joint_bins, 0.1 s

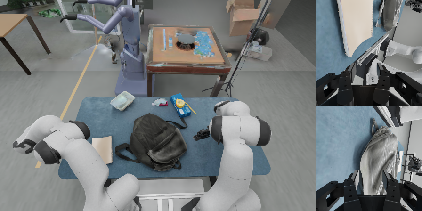R joints 9 30 -28 -122 54 94 63, 434 -219 101, -27 80 -53, -17 50 85, 43. L joints 43 50 20 -86 -23 66 27, 279 585 110, -29 -87 -40, 14 -45 88, 40. Camera -98 78 1133, 62 -1 -78, 2 -100 3

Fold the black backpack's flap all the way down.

done
